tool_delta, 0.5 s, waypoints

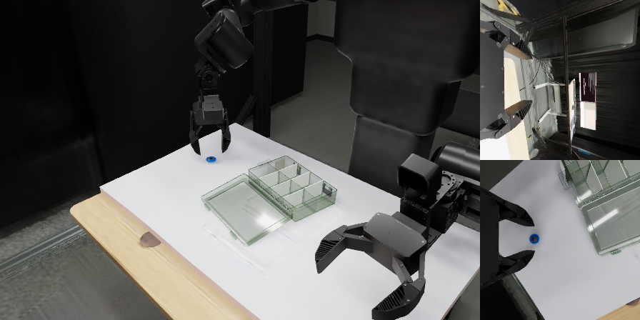R -90 571 978, 0 100 0, -99 0 -17, 60. L 122 438 357, -78 25 -57, -59 2 81, 94. Camera 608, -1 52 85, 100 1 0

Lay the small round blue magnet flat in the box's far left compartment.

R497502509499499500487
